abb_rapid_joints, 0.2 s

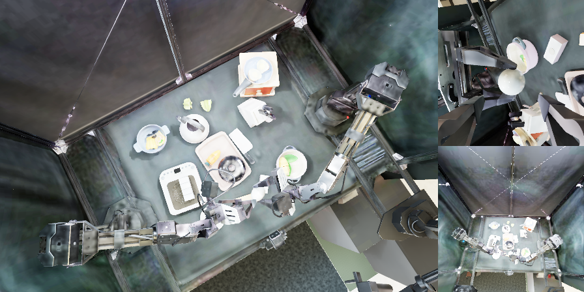R joints 34 5 17 -61 50 70, -136 -13 197, 32 74 -59, -94 18 -29, 45. L joints -28 -13 33 58 26 -143, -133 45 221, 0 -85 -52, 32 49 -81, 60. Camera -83 119 1127, 16 -10 -98, -49 -87 0
T_ROB_R: MoveAbsJ [33.7,4.8,17.0,-61.2,50.4,70.4], vmax, fine, tool0;
T_ROB_R: g_MoveTo 44.5;
T_ROB_L: MoveAbsJ [-27.5,-12.7,33.1,58.5,26.1,-143.0], vmax, fine, tool0;
T_ROB_L: g_MoveTo 60.1;

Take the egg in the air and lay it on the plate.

T_ROB_R: g_MoveTo 0.0;
T_ROB_L: MoveAbsJ [-26.4,-8.2,32.2,67.0,23.4,-150.5], vmax, fine, tool0;
T_ROB_L: g_MoveTo 60.8;
